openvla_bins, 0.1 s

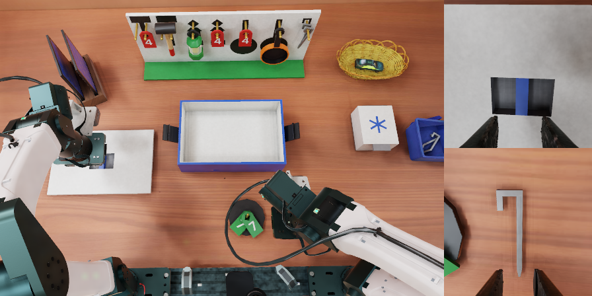R 148 170 738, -5 27 96, 100 -3 5, 25. L -299 16 764, -3 18 98, 100 -2 3, 33. Camera 795, -1 -32 -95

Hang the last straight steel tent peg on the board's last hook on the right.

129 129 130 126 130 127 66 128 128 128 128 128 128 86
